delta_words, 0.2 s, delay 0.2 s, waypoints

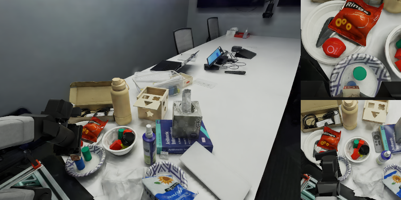R -296 474 390, -6 83 55, 100 1 10, 25. Camera 558, -1 52 85, 100 3 0

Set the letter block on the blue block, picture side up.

R right 0 tipaway 0 open 39
